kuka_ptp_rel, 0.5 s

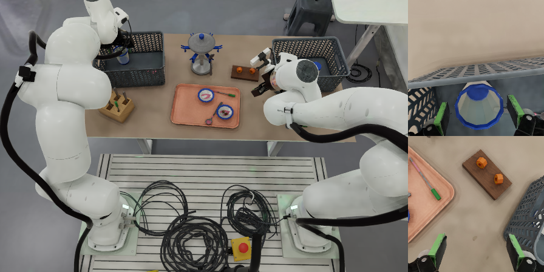R joints 18 -16 5 -157 1 171 -15, 479 -219 117, 49 18 -85, 58 -80 17, 81. L joints -16 24 19 -102 -8 134 2, 695 416 72, 17 1 -98, 8 -100 1, 81. Camera -226 25 1047, 45 0 -89, 1 -100 1

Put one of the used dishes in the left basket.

L: PTP_REL {A1 -4.07, A2 -7.05, A3 0.56, A4 -0.55, A5 4.02, A6 -6.17, A7 -3.97}
L: GRIP(80.8)
